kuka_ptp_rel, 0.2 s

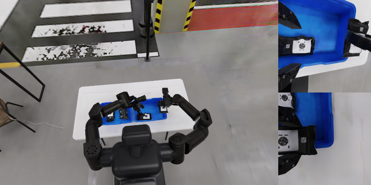R joints -53 -56 60 -92 -126 51 -61, 477 -278 118, 26 -1 -96, -4 -100 0, 65. L joints -71 16 -88 -74 42 43 -45, 433 -97 98, -18 -53 -83, -98 0 21, 89. Camera -124 -18 1422, 51 -3 -86, -8 -100 -1

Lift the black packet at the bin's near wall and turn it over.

R: PTP_REL {A1 0.03, A2 -0.05, A3 0.00, A4 -0.04, A5 -0.01, A6 -0.03, A7 -0.03}
R: GRIP(24.1)
L: PTP_REL {A1 1.80, A2 -2.31, A3 -0.84, A4 4.40, A5 -1.41, A6 -2.79, A7 -0.17}
L: GRIP(89.4)
